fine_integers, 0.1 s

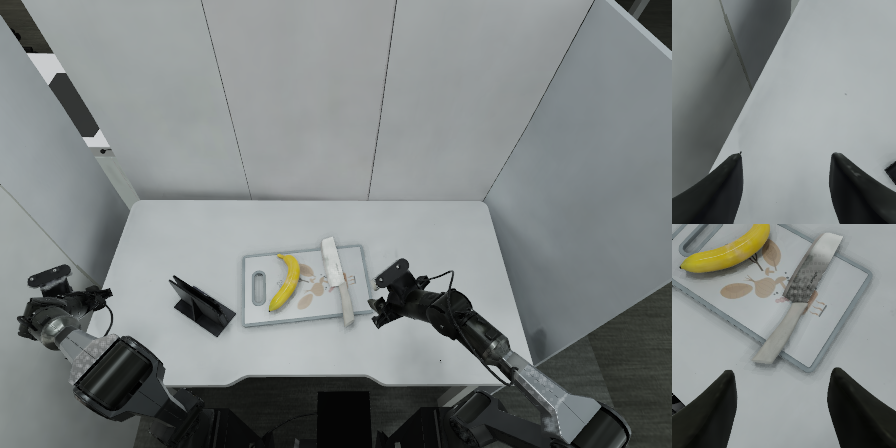R 233 -118 241, 48 41 -77, 66 -75 1, 49. L 242 559 191, 51 23 -83, 42 -91 1, 49. Camera -135 -1 1050, 57 -2 -82, 0 -100 2
23274,-11808,24142,-25835,-9783,-9256,4917,24227,55903,19080,-28252,-6340,-8737,4875

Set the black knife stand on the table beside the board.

23184,-12203,23909,-25876,-9612,-9129,5038,24224,55899,19080,-28260,-6349,-8729,4972
